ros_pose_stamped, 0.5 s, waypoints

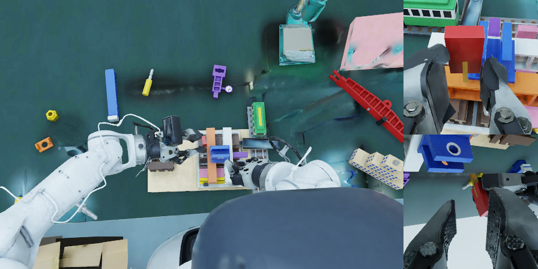R 310 -39 198, 33 43 -84, -46 85 26, 22. L 389 40 143, 10 -96 -25, -100 -9 -2, 21. Camera 170 52 1050, 26 -2 -97, -7 -100 0
right_pose: {position: {x: 0.3096, y: -0.0386, z: 0.1978}, orientation: {x: -0.201, y: 0.938, z: 0.183, w: 0.216}}
right_gripper: {position: 0.0221}
left_pose: {position: {x: 0.3894, y: 0.0399, z: 0.1431}, orientation: {x: 0.580, y: -0.538, z: 0.459, w: 0.404}}
left_gripper: {position: 0.0206}

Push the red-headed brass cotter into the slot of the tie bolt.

right_pose: {position: {x: 0.2770, y: -0.0417, z: 0.1825}, orientation: {x: -0.173, y: 0.954, z: 0.195, w: 0.151}}
right_gripper: {position: 0.0224}
left_pose: {position: {x: 0.3764, y: 0.0425, z: 0.1215}, orientation: {x: 0.559, y: -0.562, z: 0.425, w: 0.437}}
left_gripper: {position: 0.0000}
